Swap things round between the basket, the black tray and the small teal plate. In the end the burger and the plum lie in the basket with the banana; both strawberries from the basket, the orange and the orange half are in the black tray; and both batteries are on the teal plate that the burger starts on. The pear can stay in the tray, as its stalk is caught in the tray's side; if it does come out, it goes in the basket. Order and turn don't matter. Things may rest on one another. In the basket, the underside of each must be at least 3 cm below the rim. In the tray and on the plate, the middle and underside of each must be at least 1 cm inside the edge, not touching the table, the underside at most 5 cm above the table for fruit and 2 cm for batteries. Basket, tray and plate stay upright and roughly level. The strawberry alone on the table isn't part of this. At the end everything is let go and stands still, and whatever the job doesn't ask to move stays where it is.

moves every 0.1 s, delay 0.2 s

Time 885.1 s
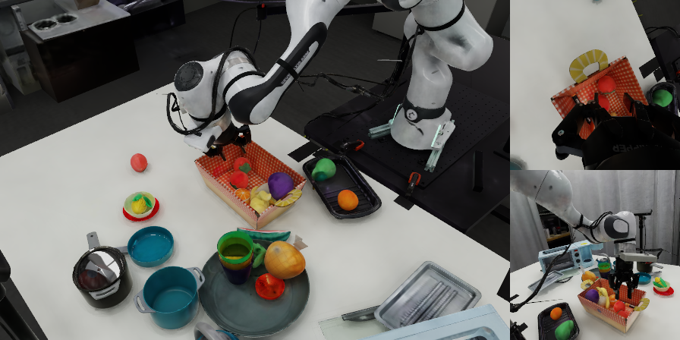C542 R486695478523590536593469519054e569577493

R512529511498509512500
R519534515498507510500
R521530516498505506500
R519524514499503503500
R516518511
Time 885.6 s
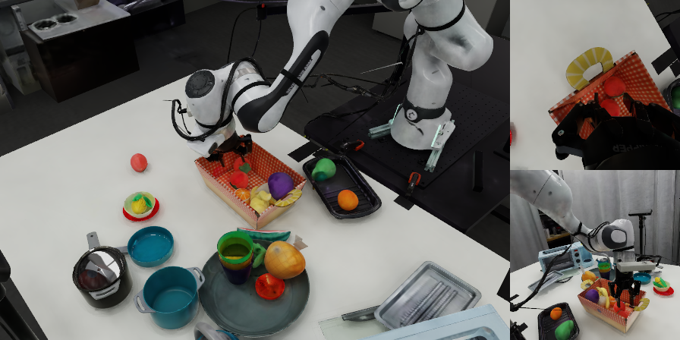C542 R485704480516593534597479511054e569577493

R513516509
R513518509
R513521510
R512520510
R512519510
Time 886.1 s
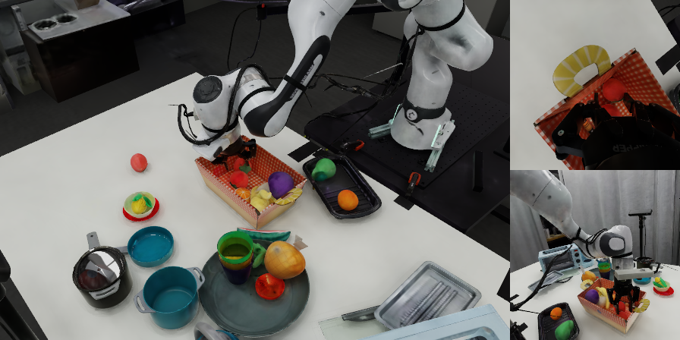C542 R487708482515593534598481509055e569577493

R511519510
R511519510
R511519510499500501460
R511519510499500501460
R511518510499500501460
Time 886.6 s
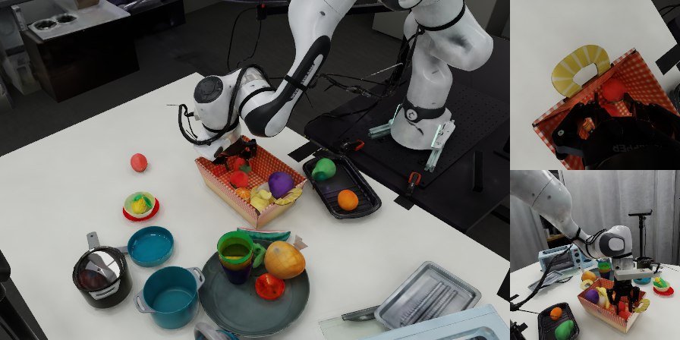C542 R488709482515593533598481509053e569576493

R510521510499500501460
R510522509499500501469
R510525511499500501477
R511528512499500500489
R511528513
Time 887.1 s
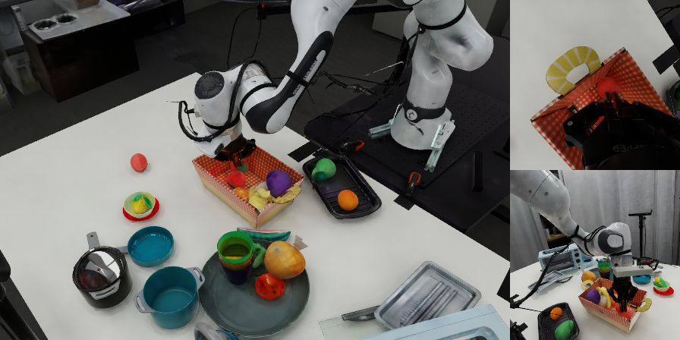C542 R488706481515593533598481509006e570575493

R511528513
R510527512
R510527512
R510527512
R510527512
R510527512
R510527512
R510516508
R510506503500500499500
R509489496
R508472489
R510450484
R512429481
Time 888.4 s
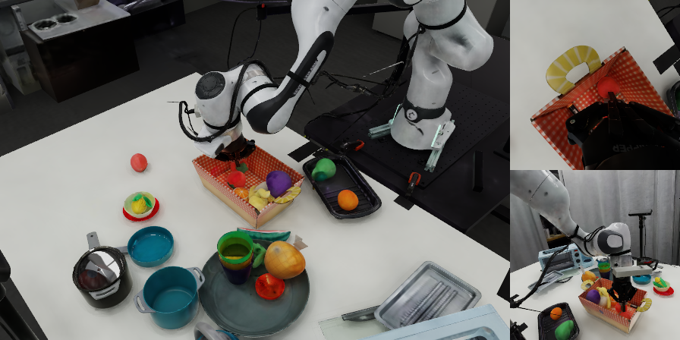C542 R488706481514593533598482510000e571574493

R512426484
R511432490
R511455496
R511476500
R511492501
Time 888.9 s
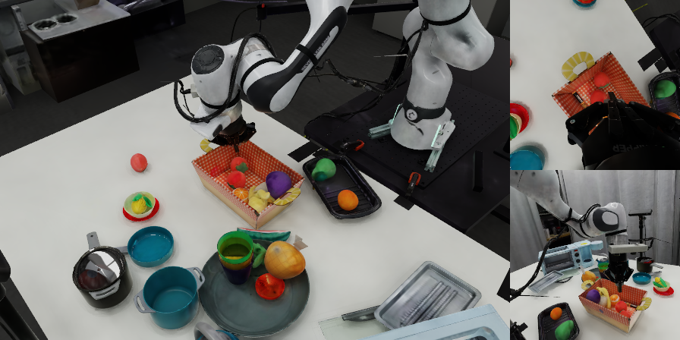C542 R488685475513593534598483510000e577568494

R511498501
R510499501
R510499501
R510499501
R510499501
R510499501
R509499500
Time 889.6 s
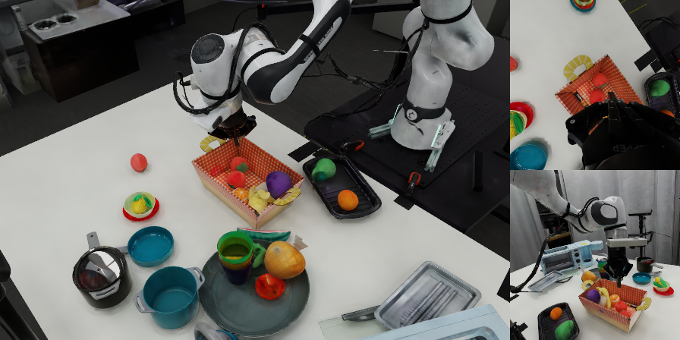C542 R488681475513593534598483509000e579566495

R507499500
R505498501
R504498502
R503497502
R502497501
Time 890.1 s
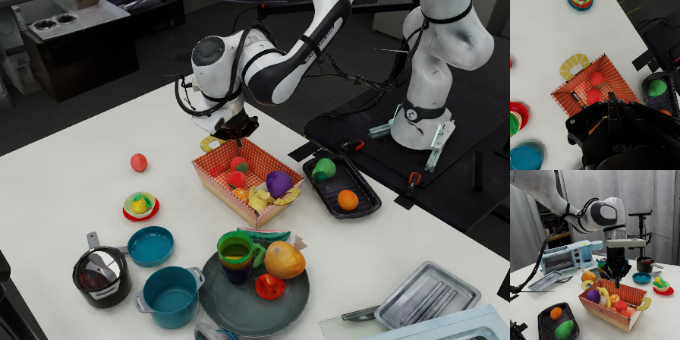C542 R490682474515593534598481509000e579566495

R502498500
R501498499
hold
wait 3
R499505497494505503540
R497511495490511506540
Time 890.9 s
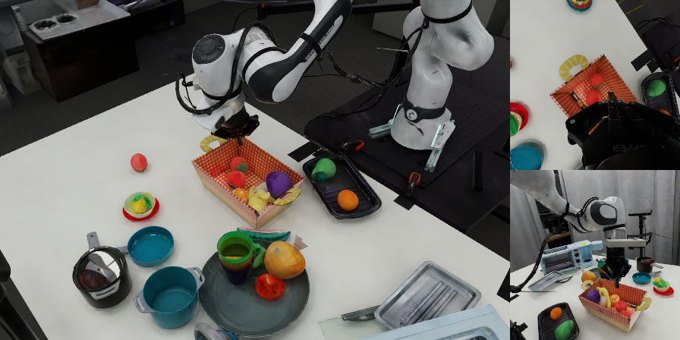C542 R490681475515593534598481509000e579566496

R494517493486515509540
R493519492485517510540
R493520491484518511540
R494520490484519511535
R495520491485518511526
